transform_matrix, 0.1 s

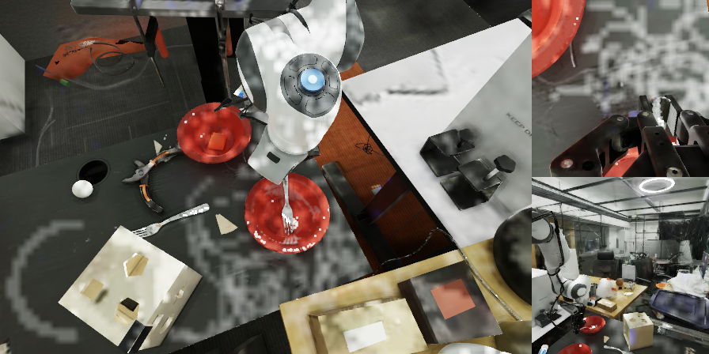R 508 245 53, -27 -4 -96, -14 99 0, 19. Camera 834 207 624, -45 0 -89, -2 100 0
matrix: -0.953 -0.136 -0.271 0.508 -0.131 0.991 -0.036 0.245 0.274 0.001 -0.962 0.053; gripper: 0.019

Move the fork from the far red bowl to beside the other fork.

matrix: -0.954 -0.128 -0.272 0.508 -0.123 0.992 -0.034 0.244 0.274 0.001 -0.962 0.054; gripper: 0.000
